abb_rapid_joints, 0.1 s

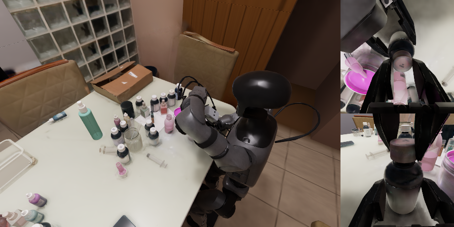R joints 3 -42 32 -48 27 17 0, 206 -1 45, 63 77 -15, 77 -63 0, 48. L joints -142 39 -110 -13 -39 -1 -68, 208 -1 98, -1 0 -100, -28 96 1, 27. Camera 22 442 654, 41 -57 -72, -81 -59 0
T_ROB_R: MoveAbsJ [3.1,-41.9,32.1,-48.5,27.3,16.6,-0.4], vmax, fine, tool0;
T_ROB_R: g_MoveTo 48.5;
T_ROB_L: MoveAbsJ [-142.1,39.0,-110.2,-12.8,-39.4,-1.3,-67.8], vmax, fine, tool0;
T_ROB_L: g_MoveTo 26.9;

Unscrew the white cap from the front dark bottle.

T_ROB_R: MoveAbsJ [3.1,-41.9,32.1,-48.5,27.3,16.5,-0.5], vmax, fine, tool0;
T_ROB_R: g_MoveTo 6.2;
T_ROB_L: MoveAbsJ [-146.1,37.5,-110.4,-15.8,-51.6,20.2,-64.5], vmax, fine, tool0;
T_ROB_L: g_MoveTo 0.0;
